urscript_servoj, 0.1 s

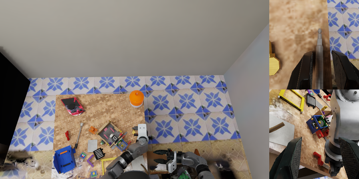R joints -19 -67 46 23 6 -75 23, 180 -116 127, 13 95 -27, 74 9 67, 43. L joints -49 -8 -43 42 -60 19 48, 348 -69 17, 67 -11 -74, -3 -99 13, 21. Camera 73 13 1146, 44 -3 -90, -3 -100 2
servoj([-0.3325, -1.1662, 0.8006, 0.4068, 0.0980, -1.3142, 0.3963]) # right
rq_move(121) # right
servoj([-0.8550, -0.1325, -0.7476, 0.7322, -1.0551, 0.3287, 0.8317]) # left
rq_move(189) # left

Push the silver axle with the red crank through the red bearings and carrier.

rq_move(119) # right
servoj([-0.8608, -0.1363, -0.7444, 0.7621, -1.0516, 0.3155, 0.8163]) # left
rq_move(196) # left
